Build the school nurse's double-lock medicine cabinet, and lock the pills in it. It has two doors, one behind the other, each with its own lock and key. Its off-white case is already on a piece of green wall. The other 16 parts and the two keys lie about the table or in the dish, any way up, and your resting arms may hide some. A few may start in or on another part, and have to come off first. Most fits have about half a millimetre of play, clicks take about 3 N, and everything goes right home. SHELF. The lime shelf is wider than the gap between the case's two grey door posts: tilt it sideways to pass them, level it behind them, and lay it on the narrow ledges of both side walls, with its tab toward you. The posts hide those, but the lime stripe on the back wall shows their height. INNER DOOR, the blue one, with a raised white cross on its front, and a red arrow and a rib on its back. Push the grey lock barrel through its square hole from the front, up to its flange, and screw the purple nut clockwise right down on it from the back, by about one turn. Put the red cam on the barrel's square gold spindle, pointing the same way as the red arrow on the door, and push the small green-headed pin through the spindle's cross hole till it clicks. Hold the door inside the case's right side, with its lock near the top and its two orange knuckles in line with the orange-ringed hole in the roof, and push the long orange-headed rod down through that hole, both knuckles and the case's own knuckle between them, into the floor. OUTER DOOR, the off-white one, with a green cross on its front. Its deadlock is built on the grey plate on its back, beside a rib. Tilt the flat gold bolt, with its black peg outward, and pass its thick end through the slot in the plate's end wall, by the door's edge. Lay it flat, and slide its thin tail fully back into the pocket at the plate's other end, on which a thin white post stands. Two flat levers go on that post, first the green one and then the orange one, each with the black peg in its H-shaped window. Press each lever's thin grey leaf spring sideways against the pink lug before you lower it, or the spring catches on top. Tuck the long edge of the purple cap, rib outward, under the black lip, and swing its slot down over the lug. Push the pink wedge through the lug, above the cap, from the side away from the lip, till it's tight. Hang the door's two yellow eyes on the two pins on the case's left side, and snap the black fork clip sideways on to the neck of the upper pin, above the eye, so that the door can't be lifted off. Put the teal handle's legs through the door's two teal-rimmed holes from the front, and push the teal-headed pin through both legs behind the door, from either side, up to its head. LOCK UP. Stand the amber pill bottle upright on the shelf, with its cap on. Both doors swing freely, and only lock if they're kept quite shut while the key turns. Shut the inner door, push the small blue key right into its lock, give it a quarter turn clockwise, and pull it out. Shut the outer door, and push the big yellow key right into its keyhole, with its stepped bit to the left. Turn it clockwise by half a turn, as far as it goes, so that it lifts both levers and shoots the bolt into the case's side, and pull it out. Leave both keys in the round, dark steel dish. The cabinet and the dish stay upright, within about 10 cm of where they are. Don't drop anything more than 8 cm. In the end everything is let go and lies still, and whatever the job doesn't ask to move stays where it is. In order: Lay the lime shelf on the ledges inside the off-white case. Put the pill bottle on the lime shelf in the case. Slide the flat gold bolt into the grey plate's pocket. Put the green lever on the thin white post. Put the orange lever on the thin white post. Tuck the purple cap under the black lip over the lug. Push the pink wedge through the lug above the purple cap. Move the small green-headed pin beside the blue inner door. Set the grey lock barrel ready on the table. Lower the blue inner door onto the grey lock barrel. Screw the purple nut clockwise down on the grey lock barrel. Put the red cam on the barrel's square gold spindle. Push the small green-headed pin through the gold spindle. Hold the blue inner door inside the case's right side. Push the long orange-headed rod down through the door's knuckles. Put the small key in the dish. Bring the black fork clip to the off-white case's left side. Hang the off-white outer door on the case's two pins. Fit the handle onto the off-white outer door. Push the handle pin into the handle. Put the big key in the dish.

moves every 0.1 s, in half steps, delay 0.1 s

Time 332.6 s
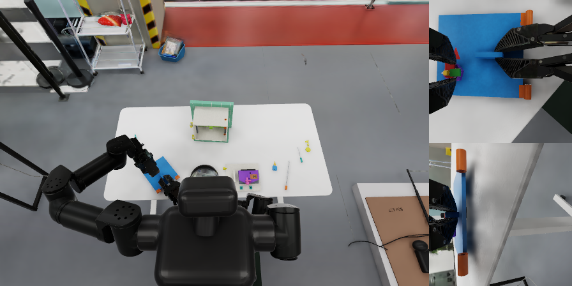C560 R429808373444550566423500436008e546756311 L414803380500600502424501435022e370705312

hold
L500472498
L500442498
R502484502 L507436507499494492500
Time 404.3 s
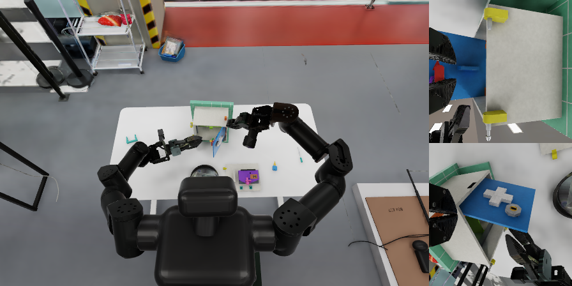C560 R515759420441573534424435508000e602703334 L483782414594499533498400501023e404733333

R501518478481522523500 L480498501
R501518478479522523500 L480498501
R501516480481522525500e518528467 L480500501
R501518480481522523500e517528465 L482498501
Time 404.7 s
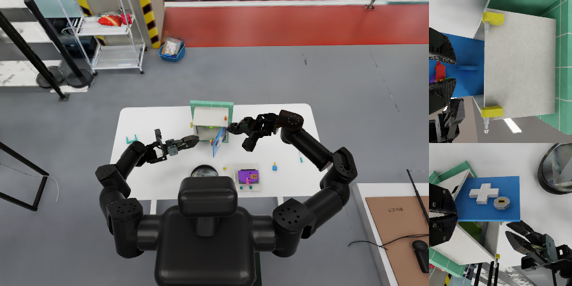C560 R515762417434567534439426529000e606707328 L479781414594499533498400501023e403732333

R501518478479522523500 L480498501
R501514480481522525500 L480500501
R503518479481524523500 L480500501
R501520478481524523500 L480500503
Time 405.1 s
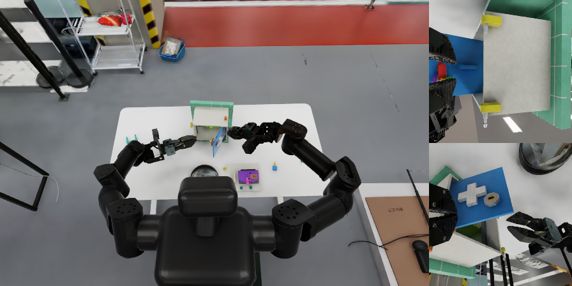C560 R515765413429560537460422549000e609711321 L476781414594499533498400501023e402731333

R499516478481522523500 L480498503
R503518477481522523500 L482498501
R503516479481522523500 L482498501
R503520477481522523500 L480500501
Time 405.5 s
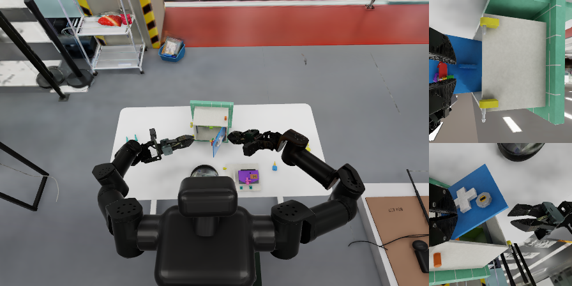C560 R516768409426552541483425564000e612713315 L472780414594499533498400501023e401730333

R501516480481522523500 L480500501
R501518478479522523500 L480500501
R501516478481522523500 L480498501
R503520477481522523500 L480498501
